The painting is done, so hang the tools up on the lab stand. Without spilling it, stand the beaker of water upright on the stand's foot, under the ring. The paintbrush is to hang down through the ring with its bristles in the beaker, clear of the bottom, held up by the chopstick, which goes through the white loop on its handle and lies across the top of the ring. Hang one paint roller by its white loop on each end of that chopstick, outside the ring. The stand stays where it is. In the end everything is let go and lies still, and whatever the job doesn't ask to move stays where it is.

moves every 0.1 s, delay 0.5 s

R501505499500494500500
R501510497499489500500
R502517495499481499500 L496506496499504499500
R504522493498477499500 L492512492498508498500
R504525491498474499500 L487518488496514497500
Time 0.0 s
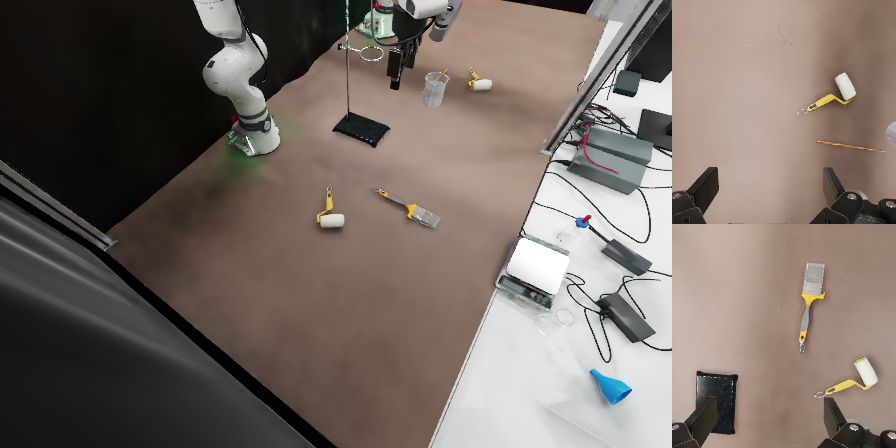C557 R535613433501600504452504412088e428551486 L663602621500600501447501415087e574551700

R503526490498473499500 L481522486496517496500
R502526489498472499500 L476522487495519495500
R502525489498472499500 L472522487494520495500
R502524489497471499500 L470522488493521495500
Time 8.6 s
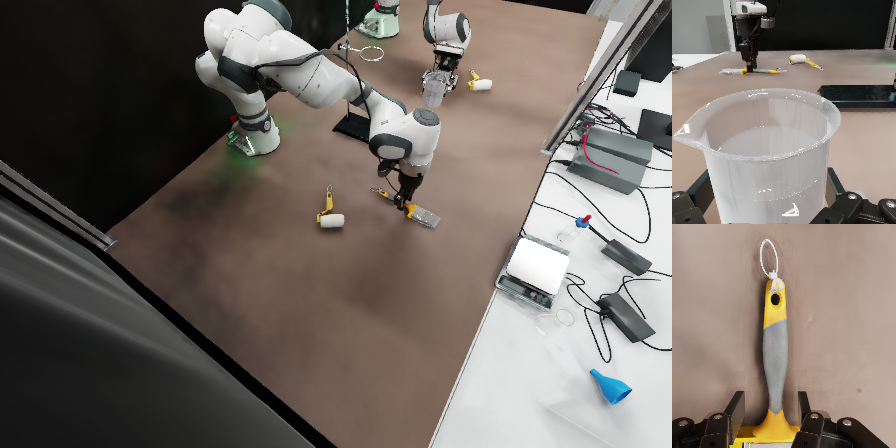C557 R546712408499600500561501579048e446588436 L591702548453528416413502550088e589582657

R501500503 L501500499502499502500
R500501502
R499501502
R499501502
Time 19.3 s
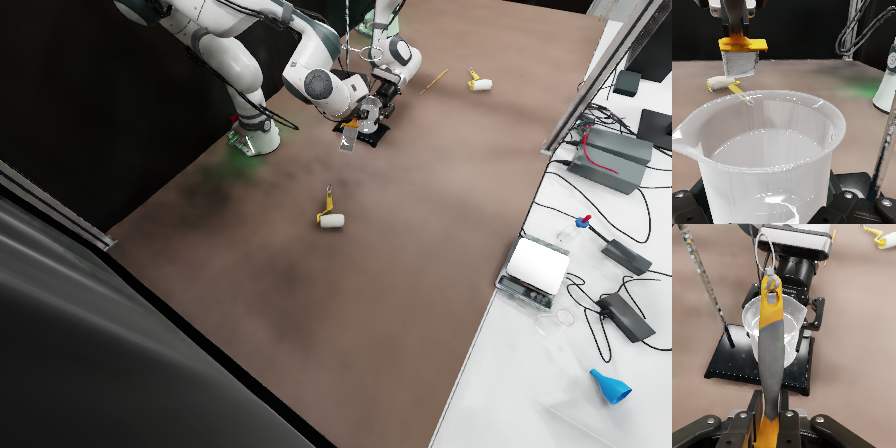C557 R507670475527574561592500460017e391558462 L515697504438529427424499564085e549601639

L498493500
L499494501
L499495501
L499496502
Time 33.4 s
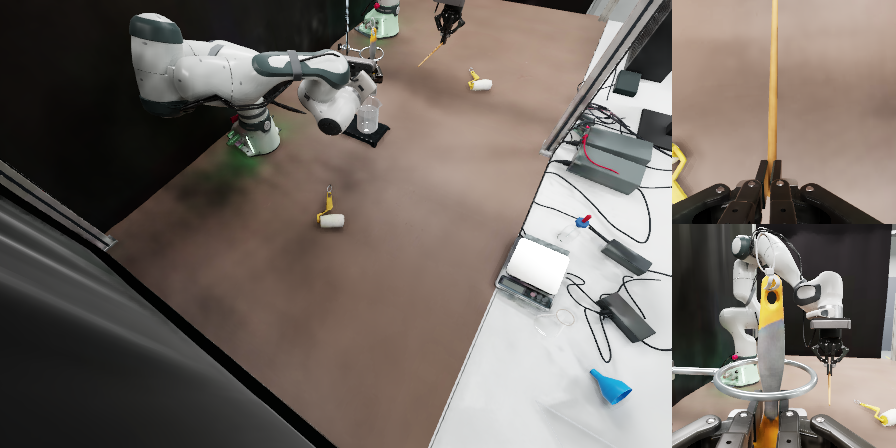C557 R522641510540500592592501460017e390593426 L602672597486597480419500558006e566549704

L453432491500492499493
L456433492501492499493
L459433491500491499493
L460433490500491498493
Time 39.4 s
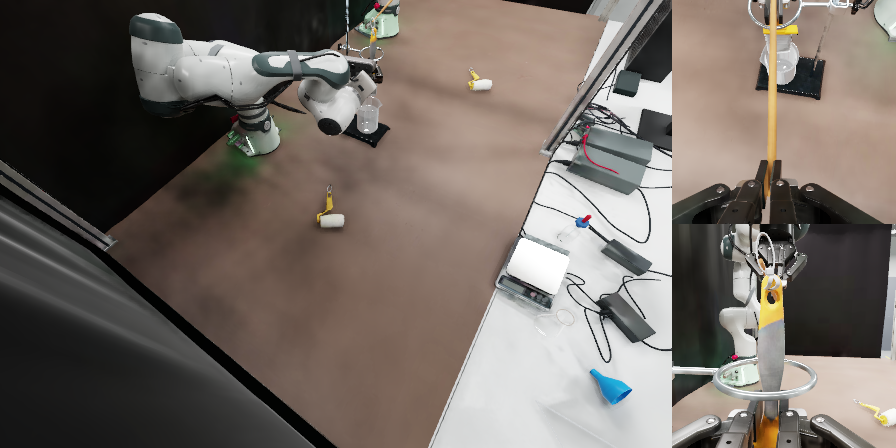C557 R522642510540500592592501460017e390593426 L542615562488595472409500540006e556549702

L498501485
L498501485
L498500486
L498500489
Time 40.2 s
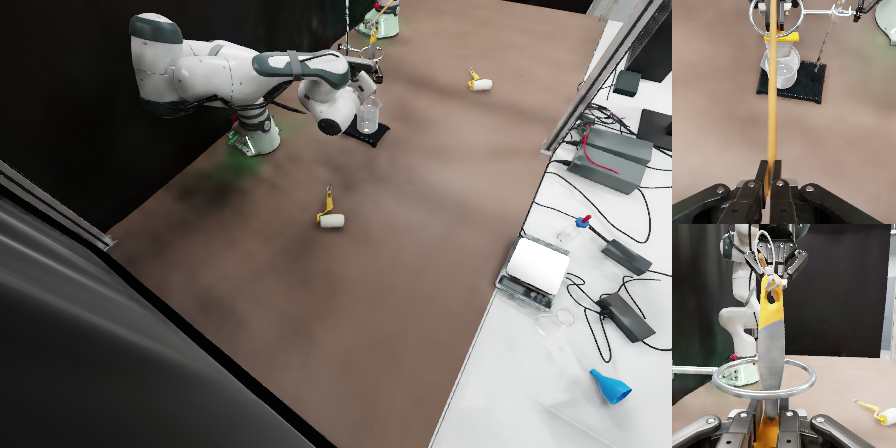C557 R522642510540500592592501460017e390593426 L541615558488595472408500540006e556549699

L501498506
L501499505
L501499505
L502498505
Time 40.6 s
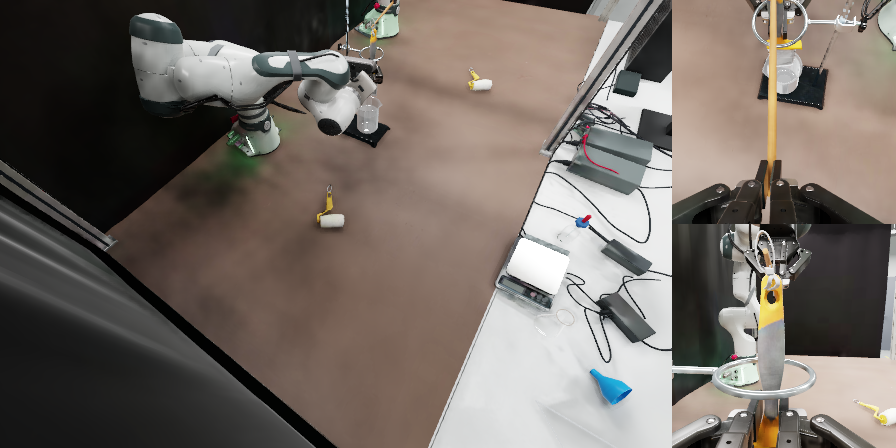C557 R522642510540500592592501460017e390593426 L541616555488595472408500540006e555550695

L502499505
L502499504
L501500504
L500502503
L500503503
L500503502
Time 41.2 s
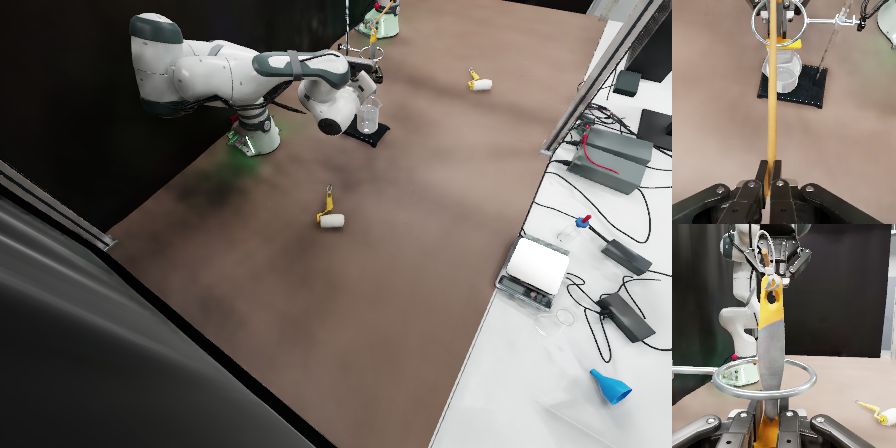C557 R522642510540500592592501460017e390593426 L541615555488595472408500540006e555550695

hold
hold
hold
L500499498
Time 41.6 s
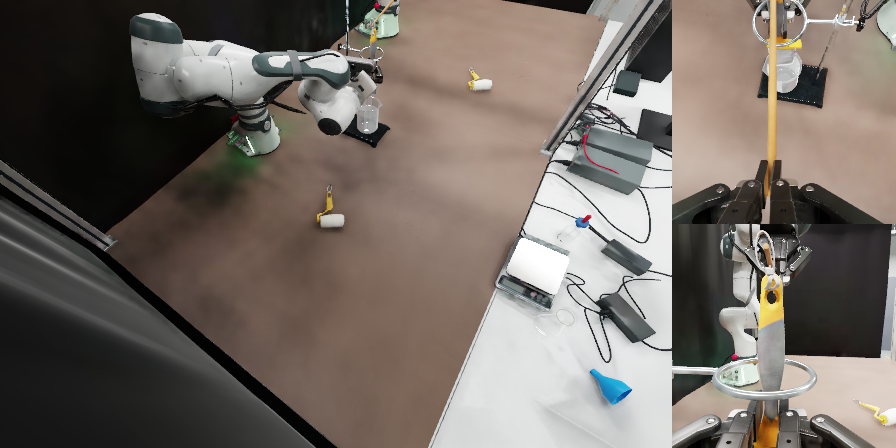C557 R522642510540500592592501460017e390593426 L541615556488595472408500540006e556550696

L500499498
L500500498
L500500498
hold
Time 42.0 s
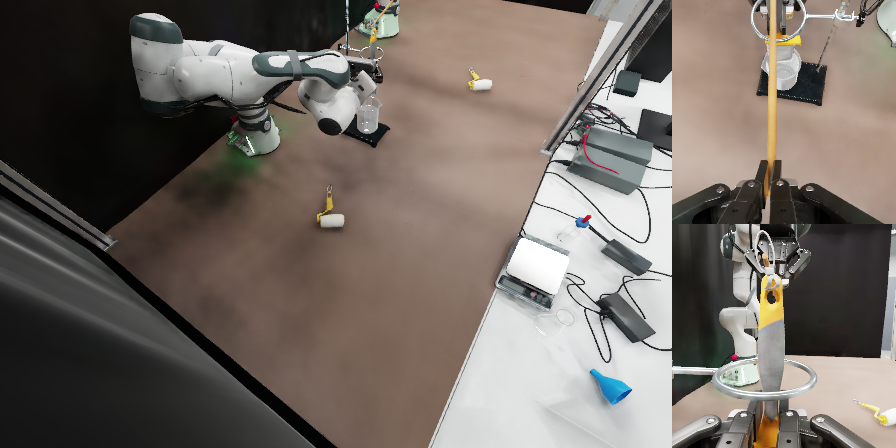C557 R522642510540500592592501460017e390593426 L541615557488596473408500540006e556550696

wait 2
L496501491
L492502483
L488500471
L484499460
L482497450
L480497444
L479496443
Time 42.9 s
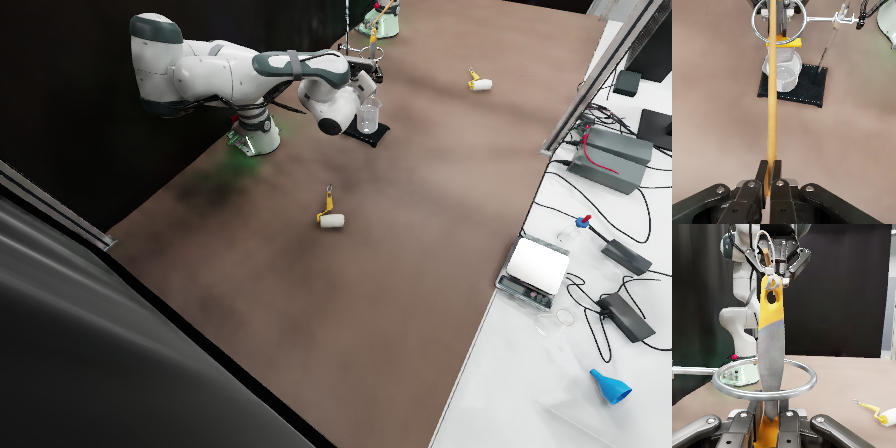C557 R522642510540500592592501460017e390593426 L541615556488595472408500540006e556550696

L478494445
L480493453
L482492460
L487494472
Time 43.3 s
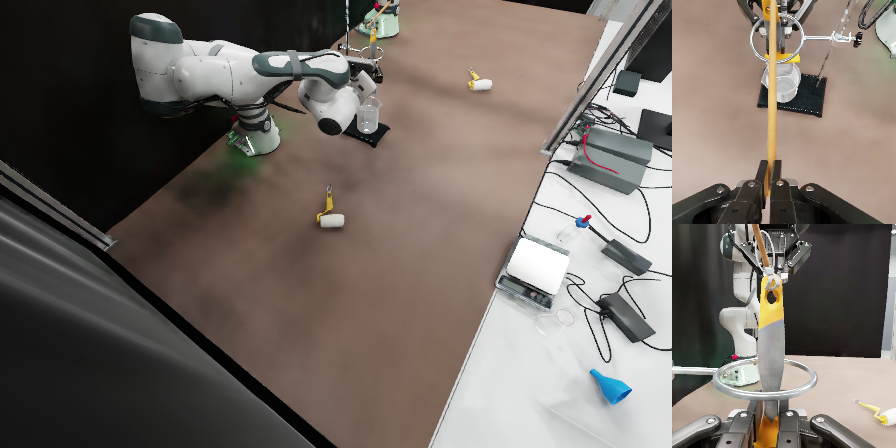C557 R522642510540500592592501460017e390593426 L537614549488595470408501540006e555552690

L491496481
R499500499500500499531 L494499487
R499500499500500499531 L496500491
R499500499500500499531 L496500492
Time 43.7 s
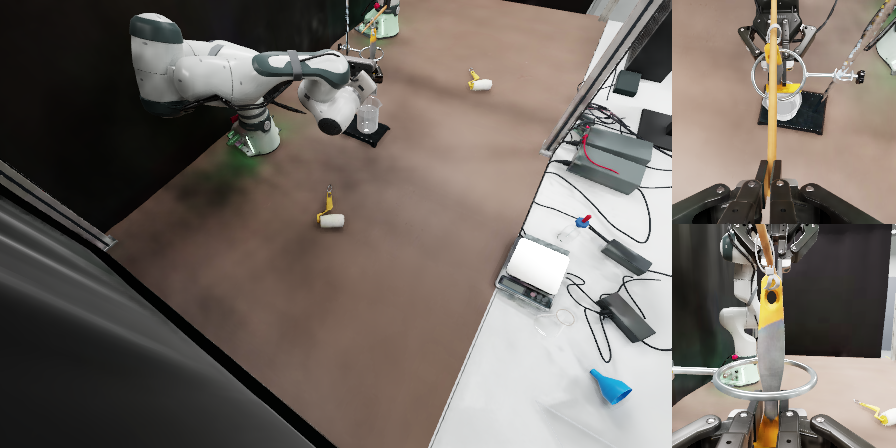C557 R522642510540500592592501460017e390593426 L533612537487595470408500540006e553557678

R499500500500500499520 L496501493
R499500500500500499507 L496499492
L496497492
L498494494
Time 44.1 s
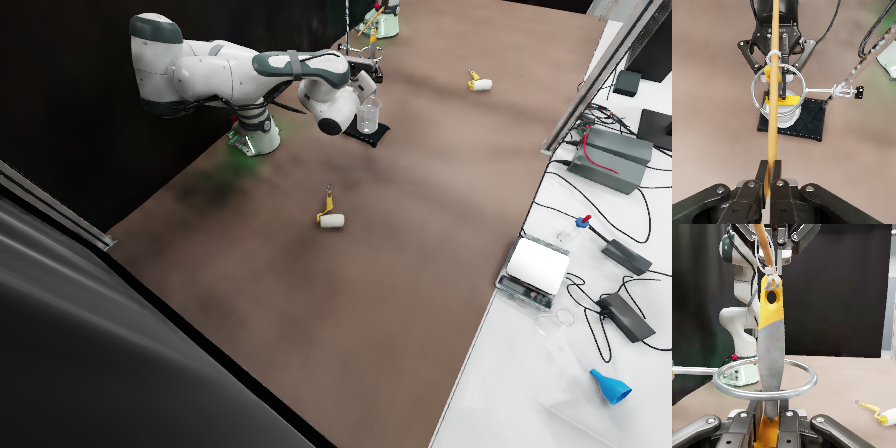C557 R522642510540500592592501460017e390593426 L531611533487595471409500540006e552560673

L500493497
L502494500
L502496502
L501499502
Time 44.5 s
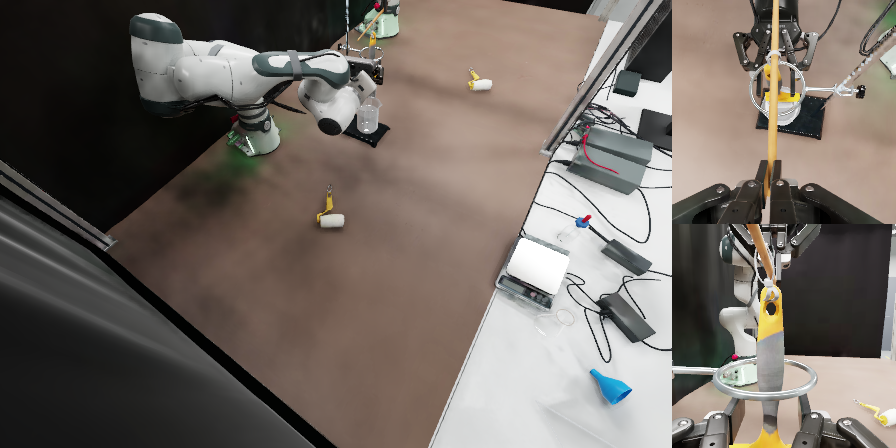C557 R522642510540500592592500460048e390593426 L530612532488595473408499540006e552561671

L500501503
R494500486 L500501503
R488500472 L500501503
R488500468 L500501503
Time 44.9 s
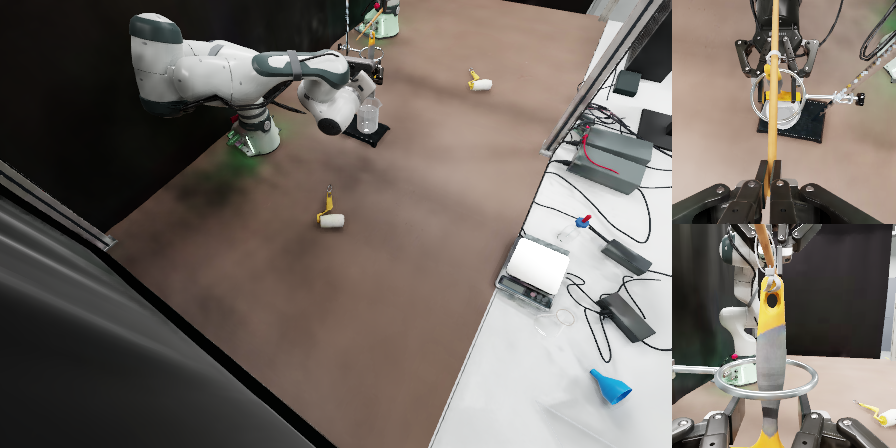C557 R522642510540500592592500460048e390593426 L530611530488595472408500540006e551562669

R487501460 L500501503
R486502457500500503500 L500501503
R486503455500500504500 L500501503
R490504463499500505500 L500501503
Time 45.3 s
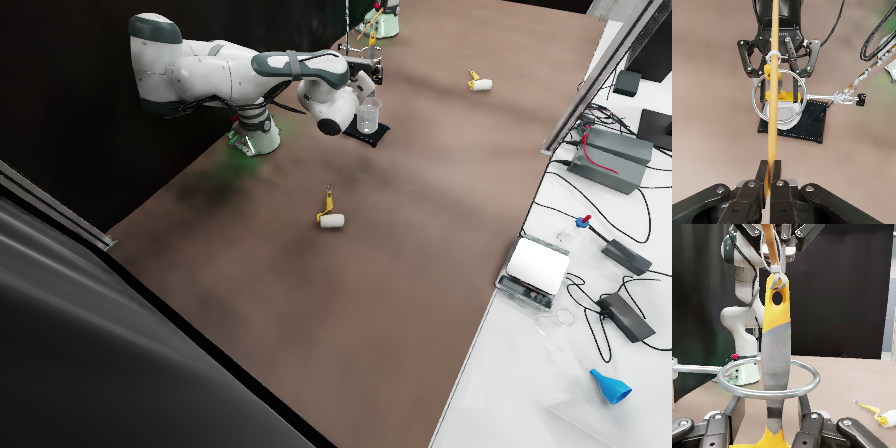C557 R521642509539500592592499461048e388593426 L530610530488595472408500540006e551562669

R490506463498499506500 L500509503501500500493
R488507461498499506500 L500517504502500499493
R488508461498498506500 L500522503503500499493
R489508462497499506500 L499529502503500499493
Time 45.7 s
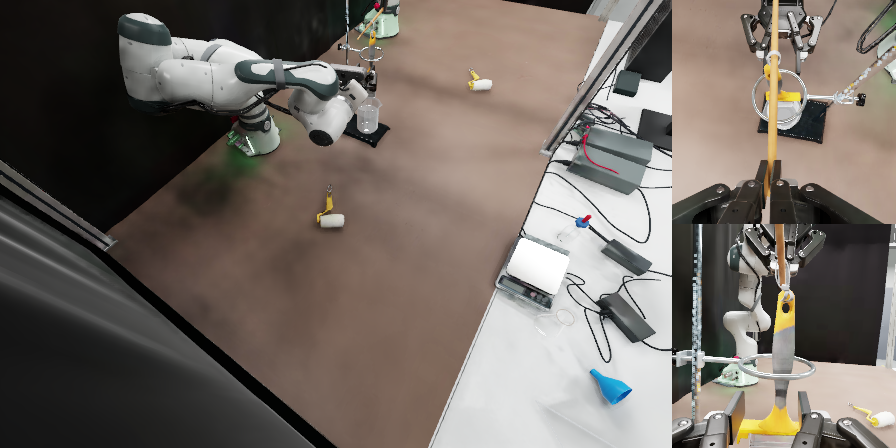C557 R515640499540497591591496460048e380594429 L530611530488595472408500540006e551562669

R491509468497499507500 L499532500
R494509477497499507500 L500528497501500499493
R497509486497498507500 L500527495
R500509492496498507500 L500523493
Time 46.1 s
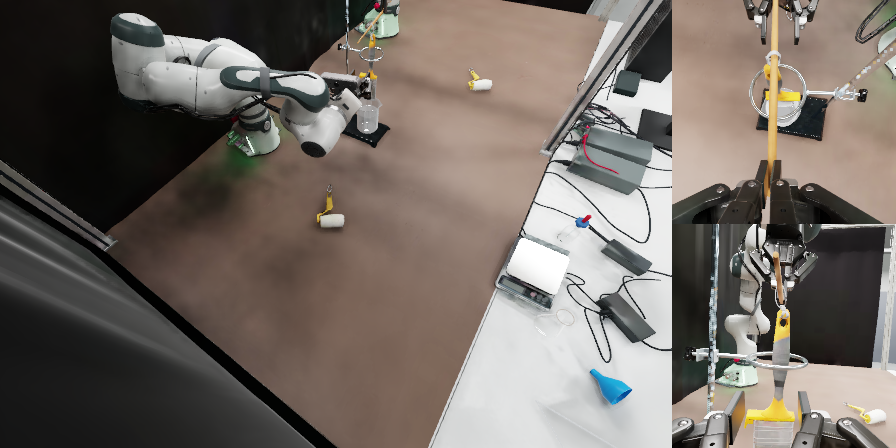C557 R511640488541495591591496459048e374594432 L530614531488596474408500540006e551562669

R502509495496498507500 L500520492
R502509496496498507500 L500518492
R502509497497498507500 L500515492
R502509496497498507500 L500511492
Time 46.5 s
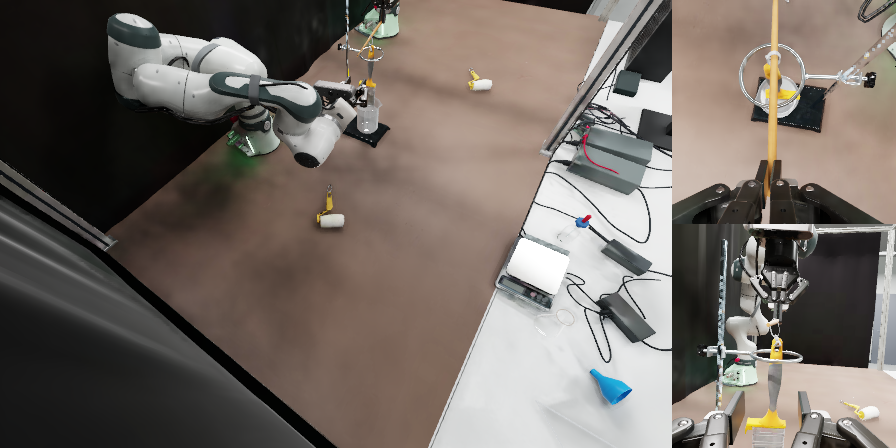C557 R508639479541494591591496458048e371595433 L530622534489597478408499540006e551562669

R503509497496499506500 L500509491
R503508498497499504500 L500509491
R503506500497499503500 L500510491
R502502500 L500511491
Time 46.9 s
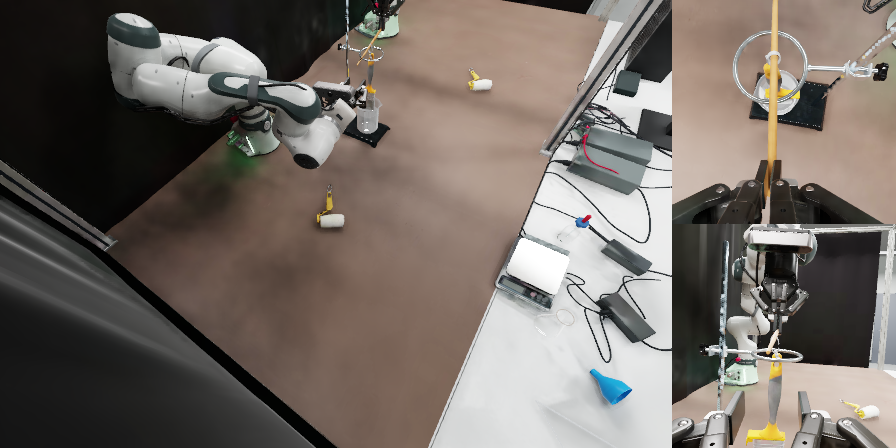C557 R507639479541495591591497459048e371594433 L530628534489597479408498540006e551562669

L500509491
R500497499 L500506491
R500496499 L500504491
R500496499503502499500 L499503491
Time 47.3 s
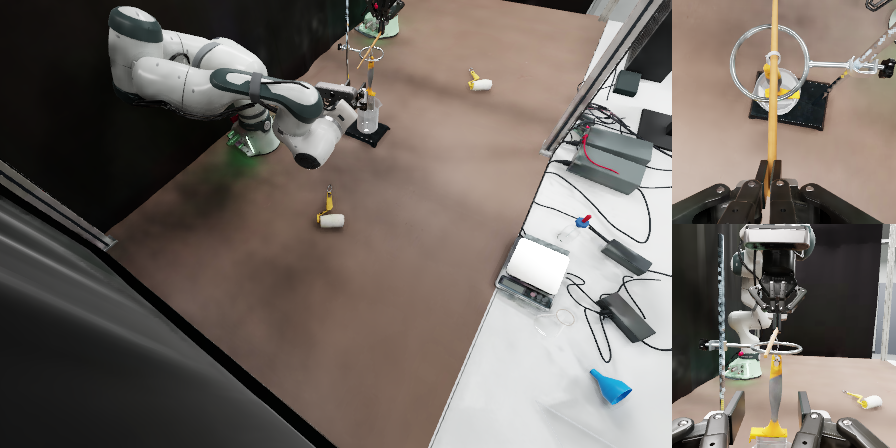C557 R508641478540499592592500460048e373591434 L530630534489597479408498539006e551562669

R500496499503502499500 L500503492
R500496499502502499500 L500502494
R499497500 L500501496
R499498501 L500500498
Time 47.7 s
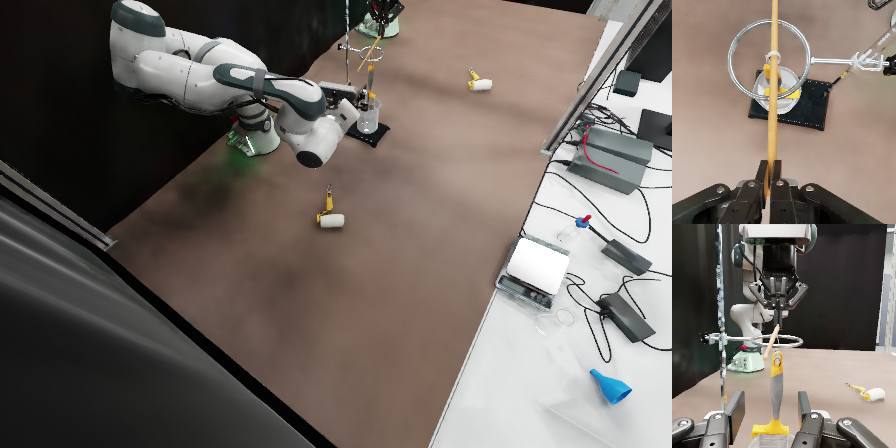C557 R508643478539502592592500461048e376589434 L530632534489597479408499539006e551562669

R499498502
R500498503
R500498503
R501498502
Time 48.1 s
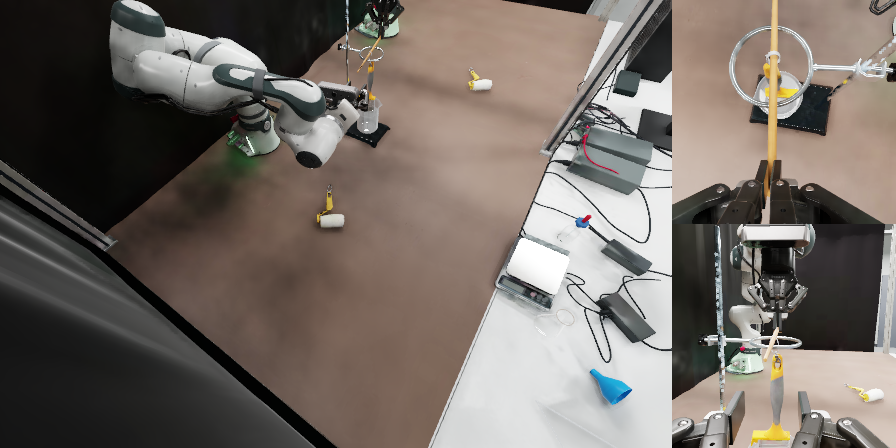C557 R508642478539501592592501460048e375589434 L530633532489597477408499539006e551563668

R501498501
R501498500
R502498500
R502499500
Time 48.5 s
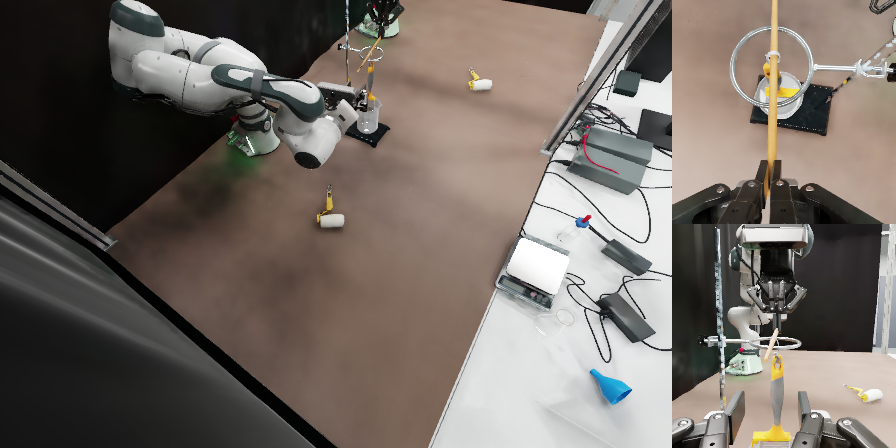C557 R508642478540501592592501460048e375589435 L530633532489597477408500539006e551563668

hold
hold
R501502500
hold
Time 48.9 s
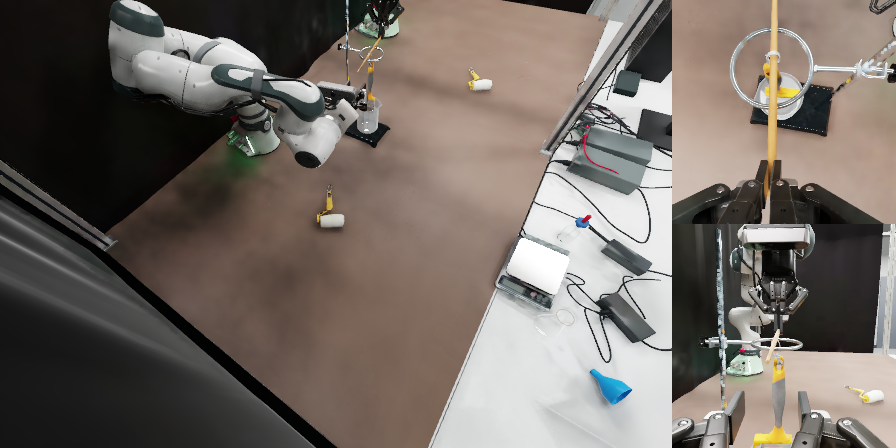C557 R508642478540500592592501460048e375589435 L530633532489597477408500540006e551563668

hold
hold
hold
L500500501501500500531
